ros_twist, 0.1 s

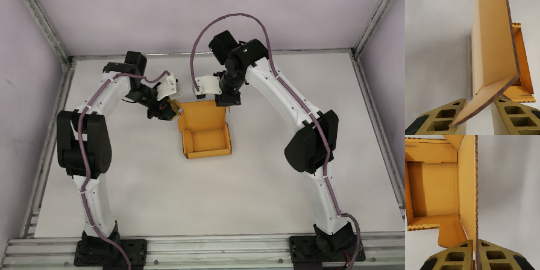R 402 -16 175, 15 27 -95, 98 9 18, 1. L 399 117 129, -2 -71 -70, -99 -9 12, 18. Camera -141 21 943, 49 2 -87, -1 -100 -3

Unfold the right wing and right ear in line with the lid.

right_twist: {linear: {x: 0.000, y: 0.000, z: 0.000}, angular: {x: 0.00, y: 0.00, z: 0.00}}
right_gripper: {position: 0.000}
left_twist: {linear: {x: -0.005, y: -0.001, z: -0.003}, angular: {x: 0.00, y: 0.03, z: 0.00}}
left_gripper: {position: 0.017}
